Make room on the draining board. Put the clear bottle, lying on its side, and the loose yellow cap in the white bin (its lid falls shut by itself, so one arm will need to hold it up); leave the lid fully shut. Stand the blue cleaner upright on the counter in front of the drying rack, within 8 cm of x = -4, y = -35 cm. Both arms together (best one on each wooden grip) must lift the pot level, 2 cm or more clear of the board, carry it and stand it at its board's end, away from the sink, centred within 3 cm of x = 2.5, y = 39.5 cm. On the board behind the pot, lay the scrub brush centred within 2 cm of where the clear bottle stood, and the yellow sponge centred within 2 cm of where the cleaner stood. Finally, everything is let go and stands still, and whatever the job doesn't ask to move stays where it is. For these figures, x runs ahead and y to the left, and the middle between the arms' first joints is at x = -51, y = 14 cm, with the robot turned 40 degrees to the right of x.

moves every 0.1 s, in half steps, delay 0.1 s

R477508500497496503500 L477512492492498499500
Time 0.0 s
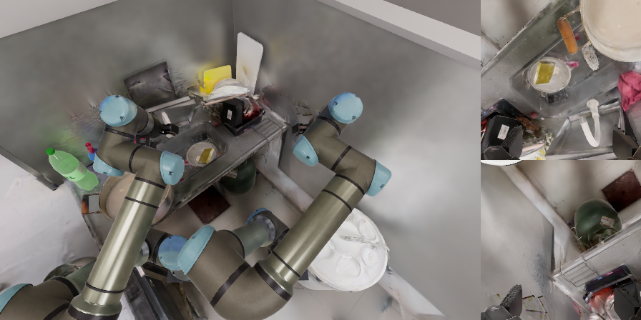C557 R567667391500588548400501498088 L428664390500587550400501500087

R453516502494494506500 L454524486482496496500
R408534503487488512500 L413548471467494490500
R382544504481486517500 L389560465460492486500
R358554504478482520494 L368572455457490483493
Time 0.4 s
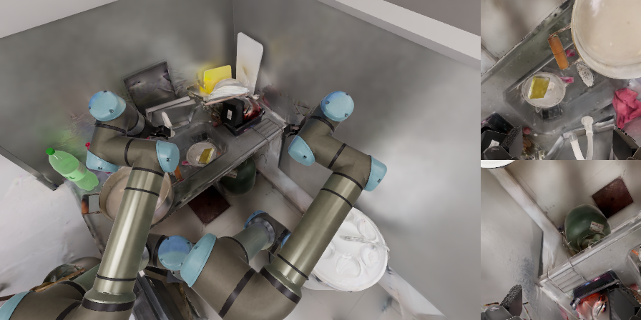C557 R553672392491591541401494491088 L415672385503594534400505496087

R354554505478482520494 L364572453458492481493
R350556504478480520488 L361574450463492478486
R350558504478482520493 L361572450468492476493
R350556504478482520487 L362570446477490475486
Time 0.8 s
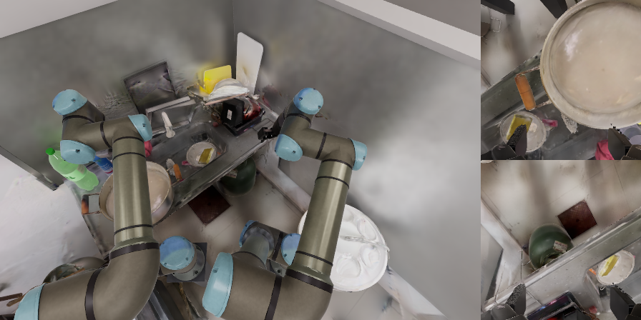C557 R526682392475593526404480481076 L390685376515598511402516488074

R350554504479482518493 L365568443482490474493
R348554503477482517487 L365568439488490474486
R349550506479482516493 L365568439492490476493
R347548505479482516487 L365568437498488476486
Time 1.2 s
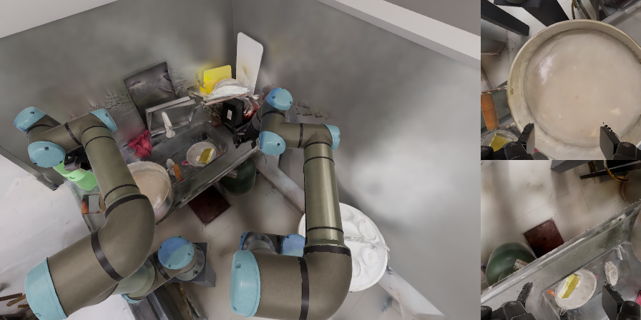C557 R499692393463592509409466475063 L365698366530595503407530480060

R347548505481482517493 L368568436502484475493
R348550503479484516491 L369568432507482475492
R350552504482484515500 L368568429509482476500
R351556502483484513500 L376570432512484479500
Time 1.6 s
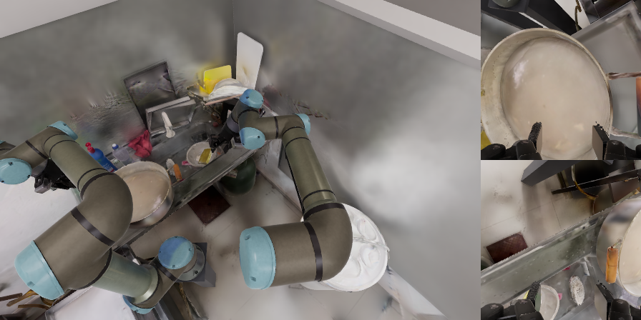C557 R471701393454588493417454470053 L340710353544589510415545472051

R353560501483486513500 L383572435514482479500
R360570494485488512500 L416566451512486483500
R363578491488490510500 L443558465509488486500
R388582486492492506500 L483546488505494493500
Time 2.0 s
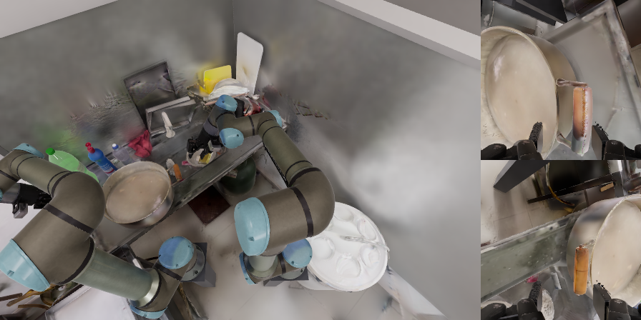C557 R445714393448583481423445468053 L324722344552583521424556468051

R410580485494494504500 L501538498
R443562486 L511522504
R462548487 L505506504
R484522492
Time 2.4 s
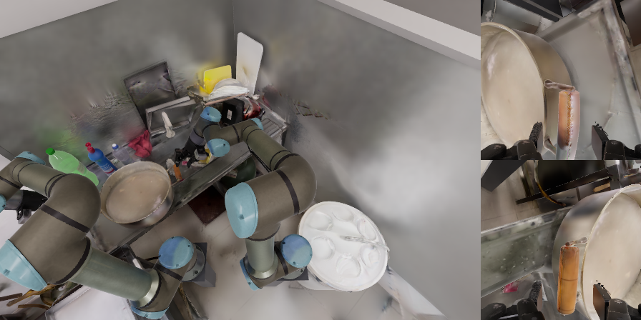C557 R432726390447582478425443467053 L324727343553582522425558467051

R493510495
hold
hold
R484520496 L508520507
R469540493 L516540514
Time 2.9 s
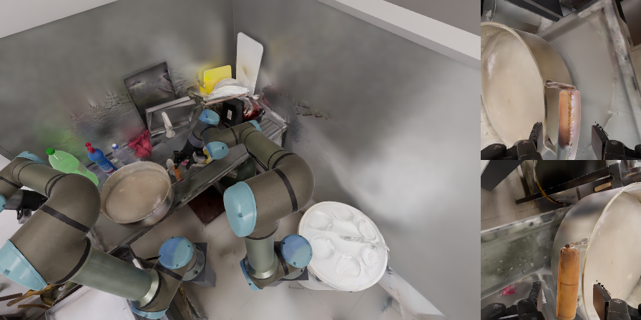C557 R431728390447582478425443467053 L324728344553582522425558467051

R458556487 L527556518
R459558485 L530556517
R471546487 L528544512
R480534491 L518530509
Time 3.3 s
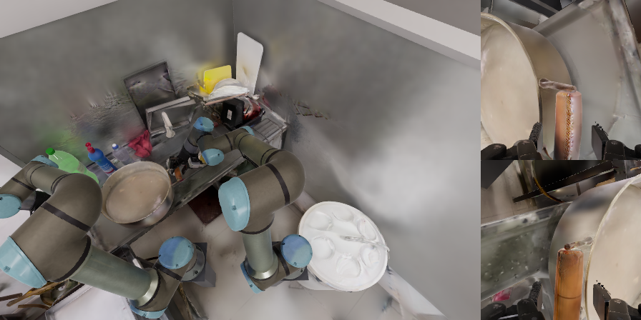C557 R423738387447582477425443467053 L329738347553582522425558467051

R491516495500502500491 L509514503500502500492
R494510498500502500491 L506508502500502500492
R500504500500500500460 L503504499500500500460
R500502500500500500460 L503504499500500500460
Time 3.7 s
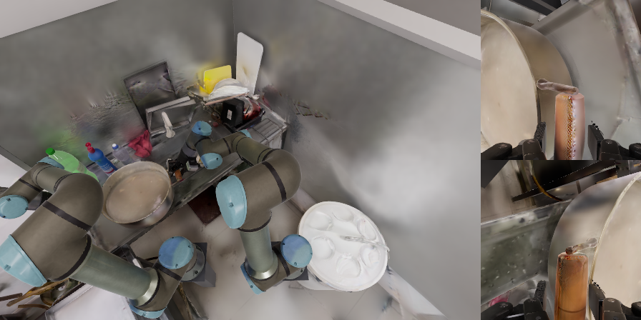C557 R422740387447582478425443468043 L330739347553582522425558468043

R500500500500500500460 L500502500500500500460
R500500500500500500473 L503502499500500500470
R498500499500500500474 L502502501500500500469
R498500499500500500474 L502502501500500500469
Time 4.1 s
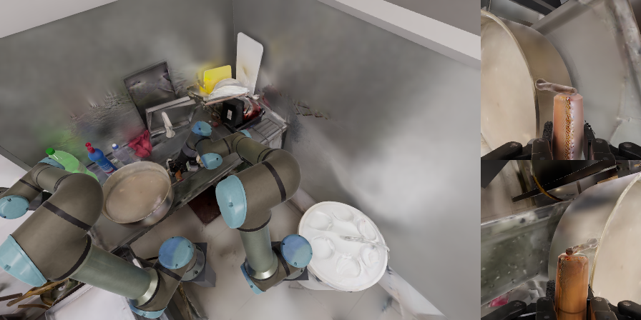C557 R422740387447582478425443468026 L330739347553582522425557468030

R500500500500500500474 L502500501
L502500501
R500496500 L500498500
R502492501 L498496499
R502488501 L498492499
R501482503 L498490499
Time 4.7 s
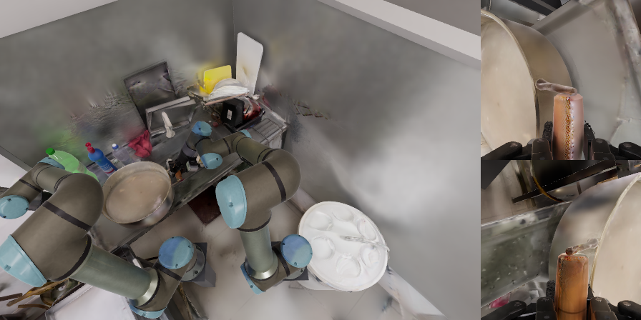C557 R423740386448582477424443468026 L330739347553582522425558468030

R499476504 L496484501
R498472506 L496480501
R498468506 L495474502
R498468506 L495472502
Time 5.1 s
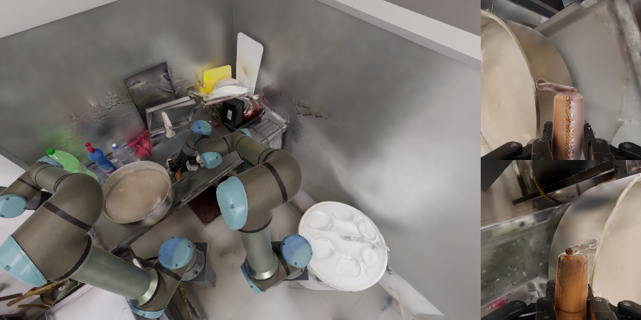C557 R423738386448582477424443469026 L331737347554582522425558468030

R498464506 L495472502
R498466506 L496472501
R495468502 L494474498
R492470499 L491474495
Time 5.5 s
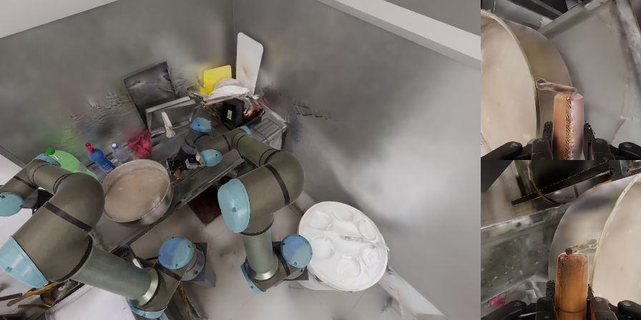C557 R423734386448582477424443468026 L330733347554582522425558468030

R487474495 L486480491
R486476491 L483482488
R483482488 L481488482
R480484484 L480494480
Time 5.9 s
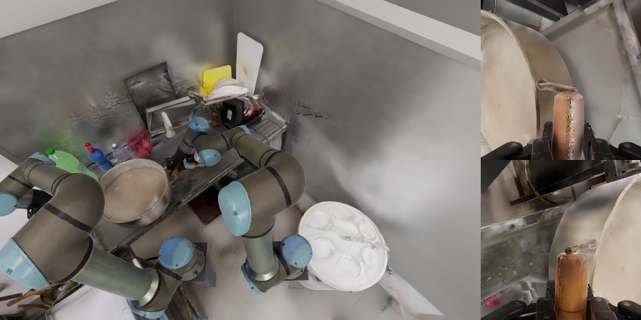C557 R421732384448582477424443468026 L328731345553582522425558468030

R478488484 L478498479
R479490482 L478498479
R479490482 L478496479
R480490480 L478496477
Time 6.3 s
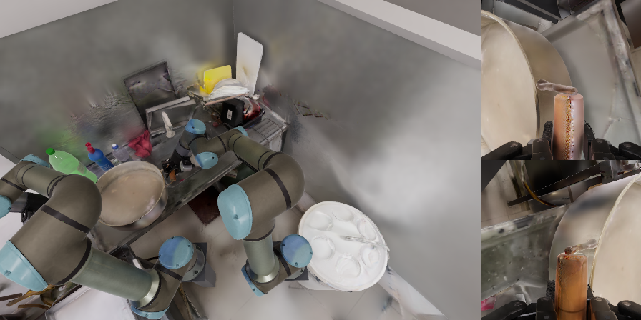C557 R417732380448582477424443468026 L325731341553582522425558468030

R479488482 L478496479
R481490482 L478498477
R479488482 L478498479
R479490482 L478498477
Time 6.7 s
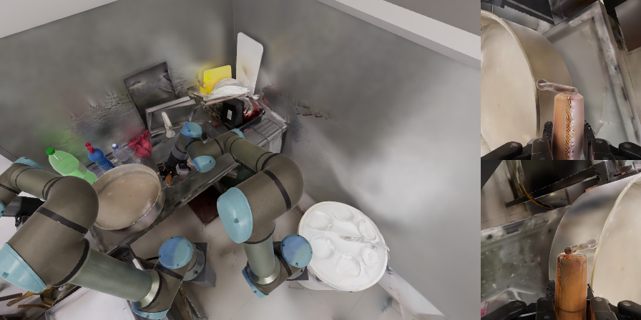C557 R414731376448582477424443468026 L322731337553582522425558468030

R479490482 L478496479
R479490482 L478496479
R486490491 L486496486
R488492492 L487498489
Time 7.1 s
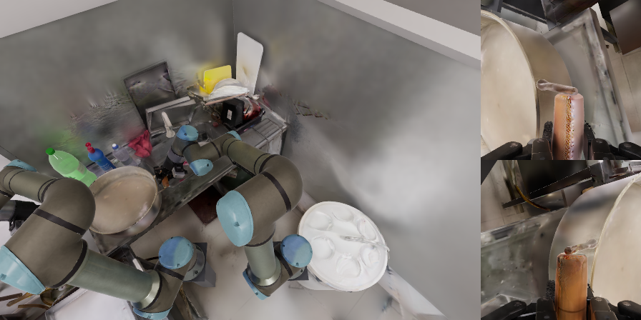C557 R411731372448582477424443468026 L318731333553582522425558468030

R488492492 L487498489
R486496491 L486502486
R487500493 L487506489
R492506499 L491512495
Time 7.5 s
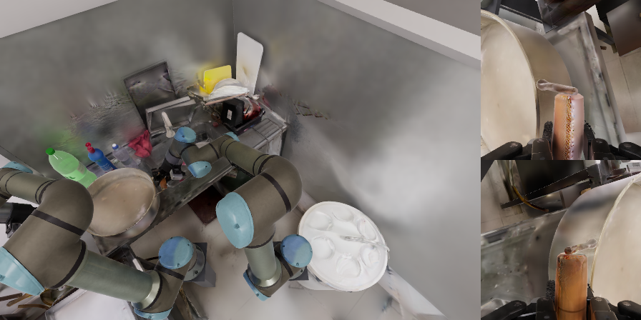C557 R409732371448582477424443468026 L317731332553582522425558468030

R496506501 L495514496
R497504503 L496512499
R499502504 L496510499
R497502503 L496510499
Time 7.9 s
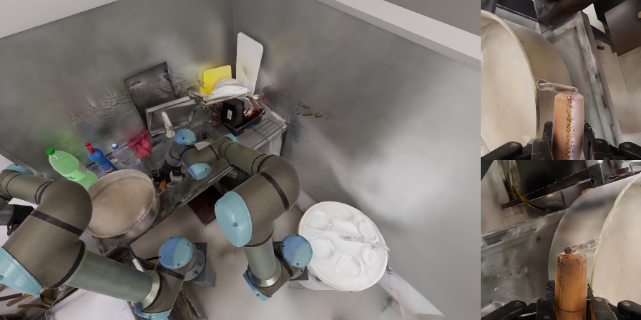C557 R409734370448582477424443468026 L317734331553582522425558468030

R497502503 L496510499
R497500503 L496508499
R497500503 L496508499
R499500504 L498508499
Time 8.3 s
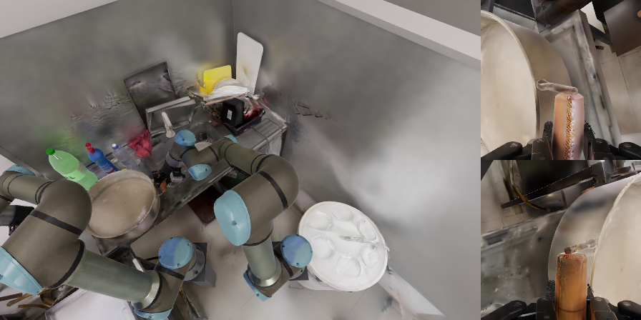C557 R409735370448582477424443468026 L317736331553582522425558468030

R499500504 L498508499
R499498504 L498506499
R496496505 L496504501
R496496505 L496504501
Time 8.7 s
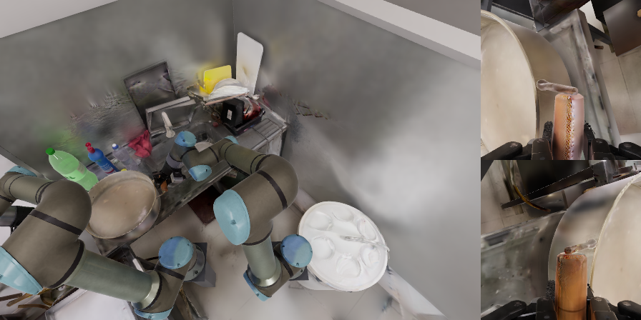C557 R409737370448582477424443468026 L317737331553582522425558468030

R496496505 L496504501
R496496505 L496502501
R499496504 L498504499
R499496504 L498504499
